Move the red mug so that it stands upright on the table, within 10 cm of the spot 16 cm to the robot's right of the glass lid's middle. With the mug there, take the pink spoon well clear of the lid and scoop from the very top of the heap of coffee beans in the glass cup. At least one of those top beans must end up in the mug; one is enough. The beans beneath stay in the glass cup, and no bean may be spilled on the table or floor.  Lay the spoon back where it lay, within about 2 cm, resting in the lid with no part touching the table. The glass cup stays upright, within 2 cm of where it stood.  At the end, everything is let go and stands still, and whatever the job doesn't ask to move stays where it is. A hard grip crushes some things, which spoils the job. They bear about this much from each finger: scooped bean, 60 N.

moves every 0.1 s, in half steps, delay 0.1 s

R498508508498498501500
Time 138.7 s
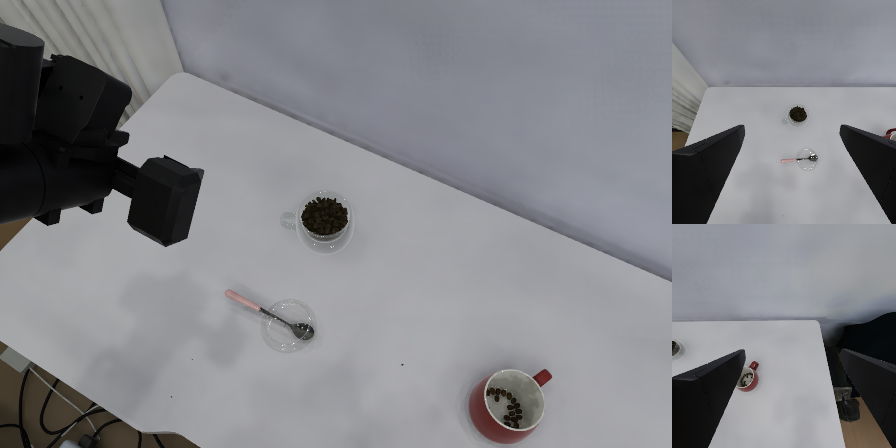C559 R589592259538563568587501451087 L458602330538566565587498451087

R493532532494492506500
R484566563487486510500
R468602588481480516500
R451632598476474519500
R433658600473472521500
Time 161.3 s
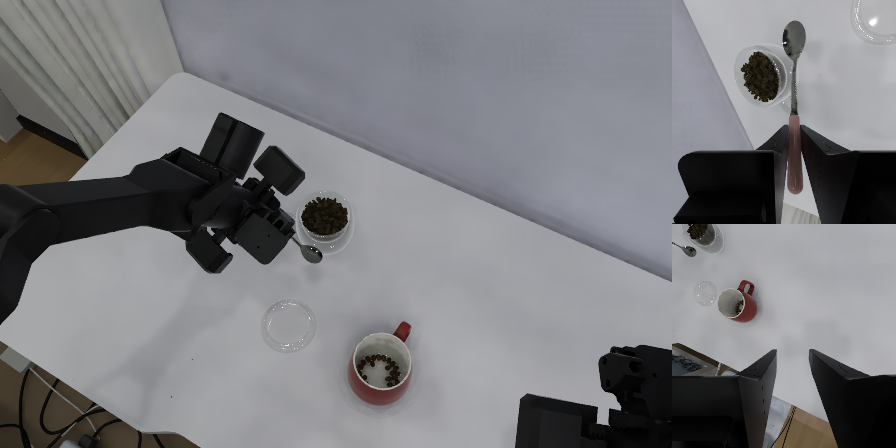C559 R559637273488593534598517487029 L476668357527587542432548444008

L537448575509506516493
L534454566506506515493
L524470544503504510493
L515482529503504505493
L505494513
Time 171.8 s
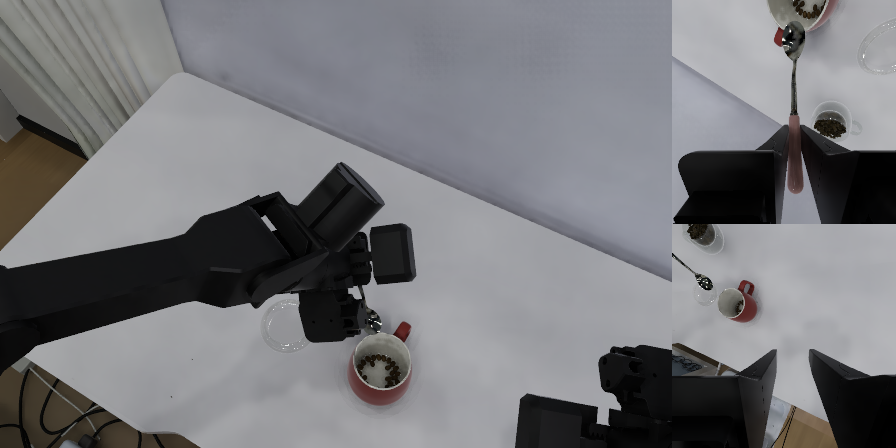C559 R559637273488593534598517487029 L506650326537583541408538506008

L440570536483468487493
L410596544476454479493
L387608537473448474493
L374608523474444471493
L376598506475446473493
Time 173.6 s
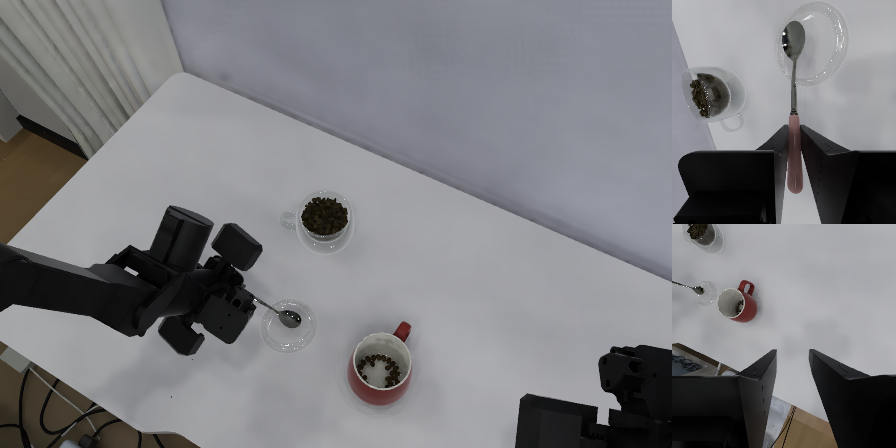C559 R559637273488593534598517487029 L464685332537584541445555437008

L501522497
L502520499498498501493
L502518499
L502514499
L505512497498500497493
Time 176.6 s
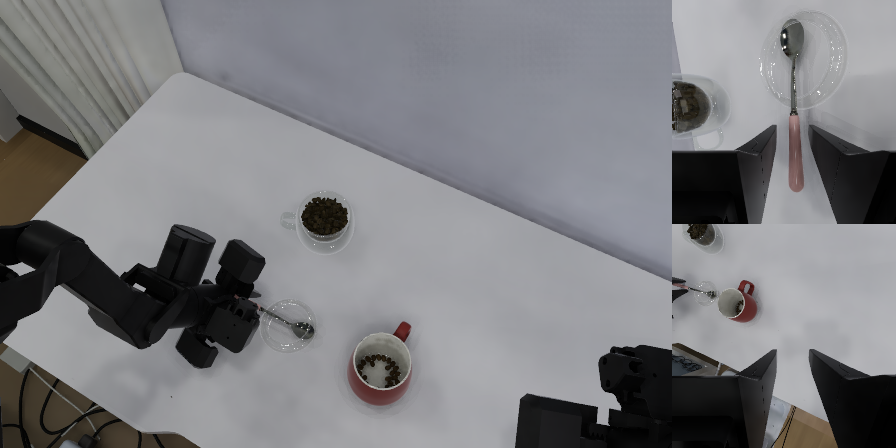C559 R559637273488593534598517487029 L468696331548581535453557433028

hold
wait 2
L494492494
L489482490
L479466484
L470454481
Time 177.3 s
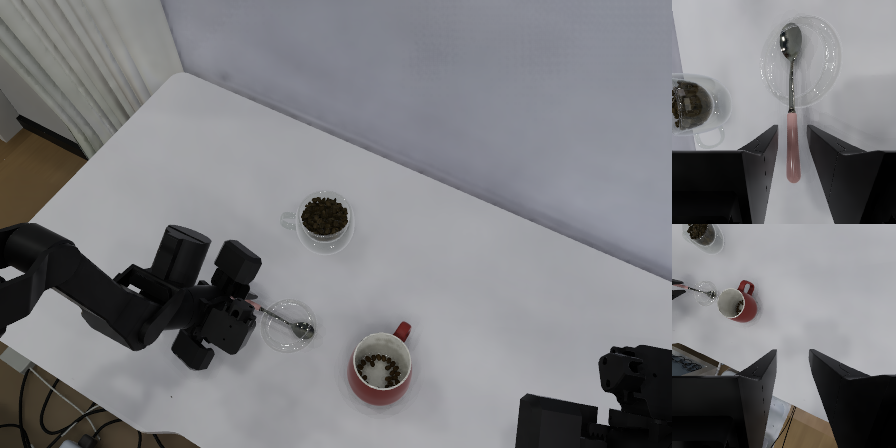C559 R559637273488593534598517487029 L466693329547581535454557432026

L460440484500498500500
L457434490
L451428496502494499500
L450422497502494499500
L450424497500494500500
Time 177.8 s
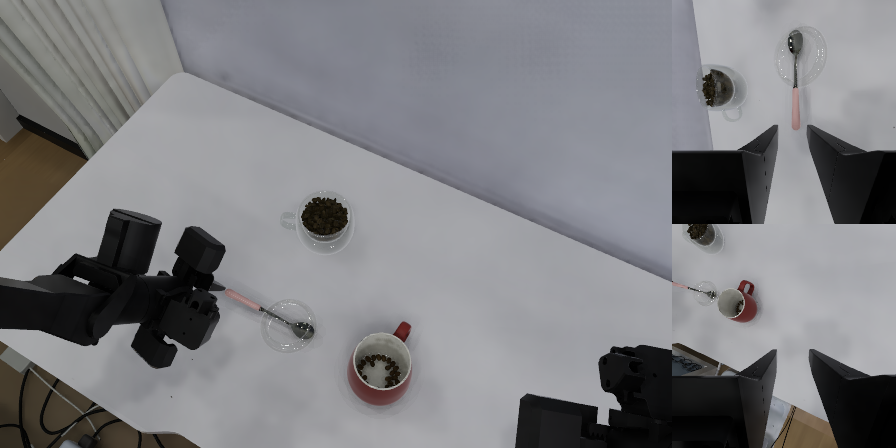C559 R559637273488593534598517487029 L456678327547580537456558431026

L453428500500494500500
L465448500
L478464502
L491482501
L497494502
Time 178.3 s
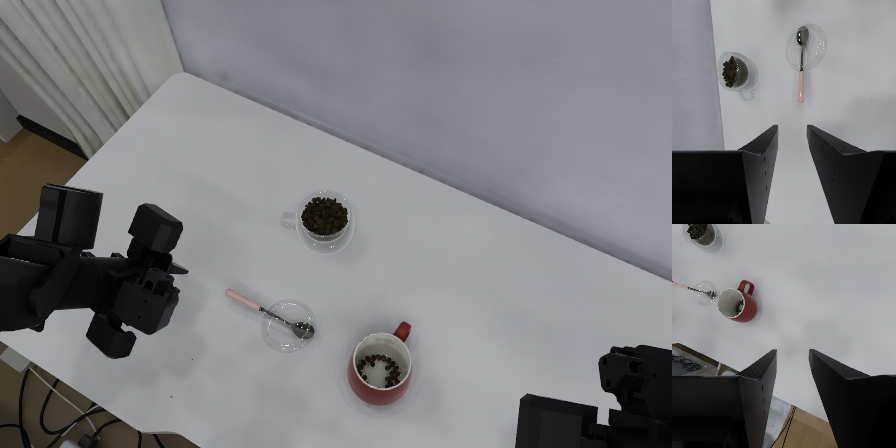C559 R559637273488593534598517487029 L448665326546580538458557429026

hold
hold
hold
hold
hold
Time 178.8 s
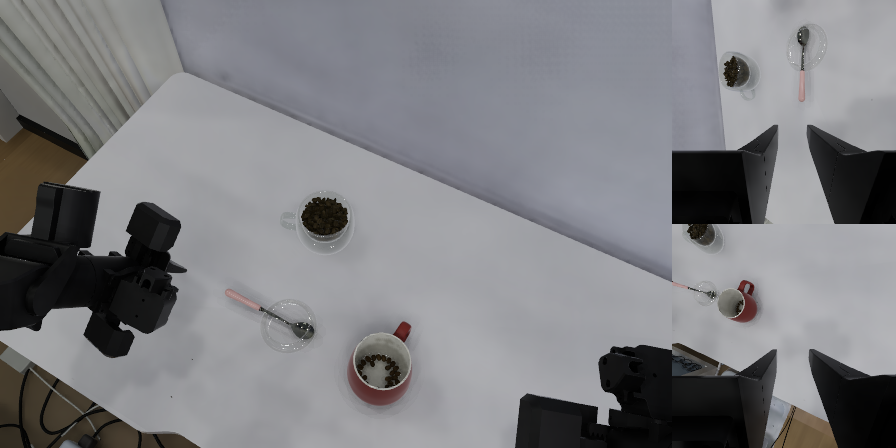C559 R559637273488593534598517487029 L447664326546580538458558430026

hold
hold
hold
hold
hold
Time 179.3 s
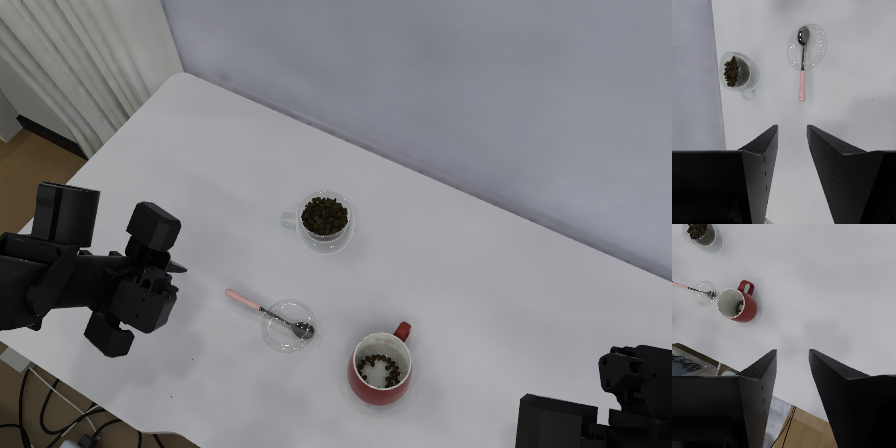C559 R559637273488593534598517487029 L447664326546580538458558430026

hold
hold
hold
hold
hold
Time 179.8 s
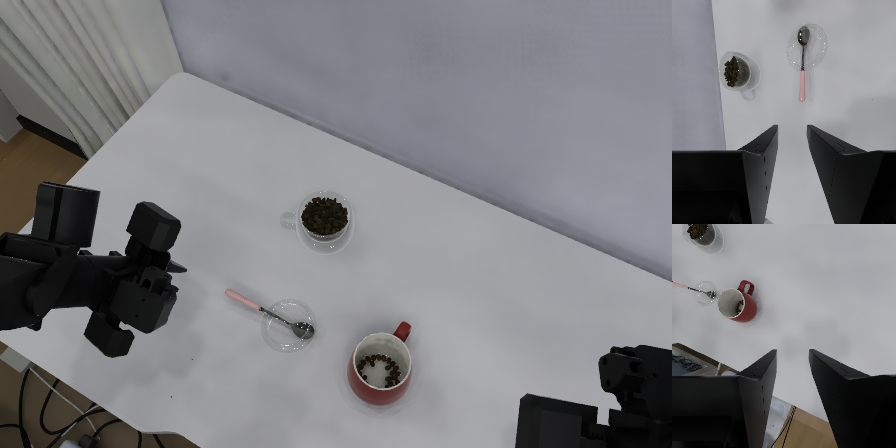C559 R559637273488593534598517487029 L447664326546580538458558430026

done
